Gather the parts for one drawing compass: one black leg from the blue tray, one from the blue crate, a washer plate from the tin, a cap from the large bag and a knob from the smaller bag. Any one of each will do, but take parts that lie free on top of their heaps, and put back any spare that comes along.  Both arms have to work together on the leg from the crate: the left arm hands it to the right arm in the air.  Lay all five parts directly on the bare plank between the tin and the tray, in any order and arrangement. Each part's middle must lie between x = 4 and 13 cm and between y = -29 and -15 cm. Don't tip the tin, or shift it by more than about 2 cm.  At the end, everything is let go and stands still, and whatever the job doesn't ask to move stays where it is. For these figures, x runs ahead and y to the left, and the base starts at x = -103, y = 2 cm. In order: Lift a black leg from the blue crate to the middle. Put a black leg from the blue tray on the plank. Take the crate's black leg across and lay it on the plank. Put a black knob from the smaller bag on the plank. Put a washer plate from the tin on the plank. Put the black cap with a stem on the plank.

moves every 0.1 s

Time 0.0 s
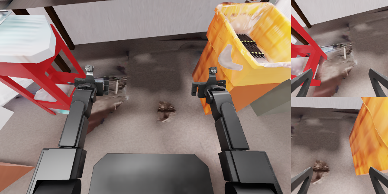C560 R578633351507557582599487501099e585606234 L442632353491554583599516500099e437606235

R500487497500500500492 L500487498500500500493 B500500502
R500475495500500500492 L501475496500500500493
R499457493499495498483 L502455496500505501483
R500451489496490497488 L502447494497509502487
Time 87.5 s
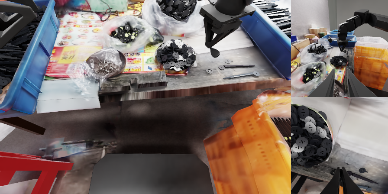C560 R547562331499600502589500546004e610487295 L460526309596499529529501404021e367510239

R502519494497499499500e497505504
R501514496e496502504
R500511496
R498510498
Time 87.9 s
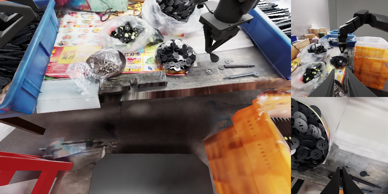C560 R548566331500600502589500545004e610488296 L460526309596499529529501404021e367510239

R499512497
R499514496
R499513495498499499514
R498510496498499499514
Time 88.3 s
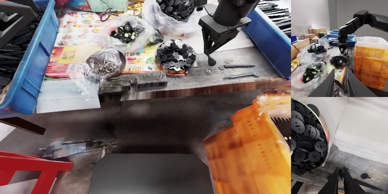C560 R548568331499600502589500545013e610489296 L460526309596499529529501404021e367510239

R498508496498498500509
R498508497
R498508497
R499508497
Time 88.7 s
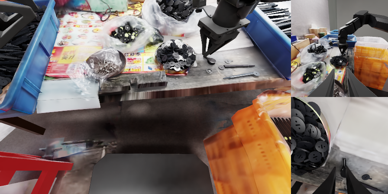C560 R548569330499600501589501546017e610489297 L460526309596499529529501404021e367510239

R498505498
R499502499
hold
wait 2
R500490500
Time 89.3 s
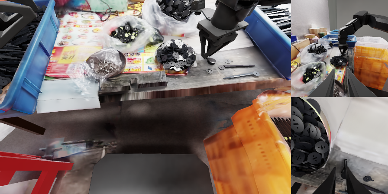C560 R547569330499600500589501546017e609490297 L460526309596499529529501404021e367510239

R500479500
R503463500
R506450500503501500500
R513448497504501501500
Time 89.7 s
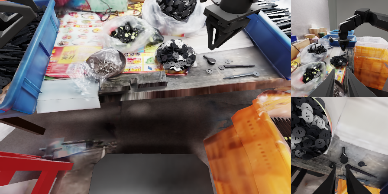C560 R549558328502600498588499547017e611484293 L460526309596499529529501404021e367510239

R519454492503500502500
R521464490502501502500
R517470491503501502500
R508481494e508486482
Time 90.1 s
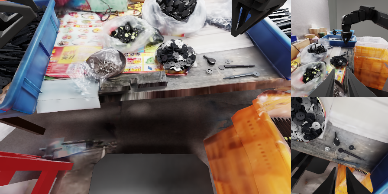C560 R556547325500600499589500546017e617479284 L460526309596499529529501404021e367510239

R503488497e502488489
R503493499
R501495499
R500494499
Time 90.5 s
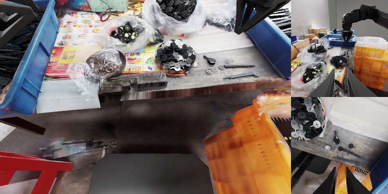C560 R557546325500600500589500546017e618477282 L460526309596499529529501404021e367510239

R500494499
R500495500
R500497500
hold
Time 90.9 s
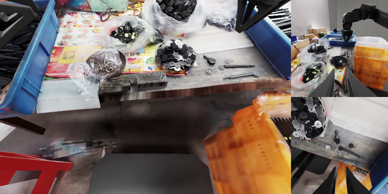C560 R556545324500600501589500546017e618476281 L460526309596499529529501404021e367510239

hold
hold
hold
hold
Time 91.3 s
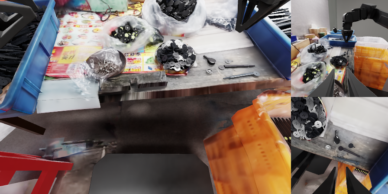C560 R556545324500600501589500546017e618476281 L460526309596499529529501404021e367510239

hold
hold
hold
hold
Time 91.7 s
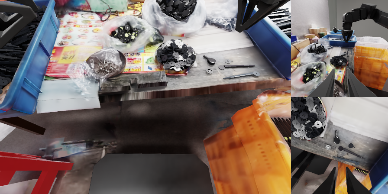C560 R556545324500600501589500546017e618476281 L460526309596499529529501404021e367510239

hold
hold
hold
hold
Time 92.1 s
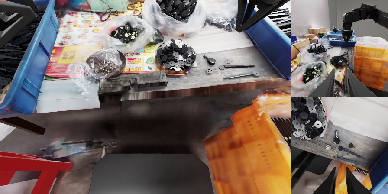C560 R556545324500600501589500546017e618476281 L460526309596499529529501404021e367510239

done
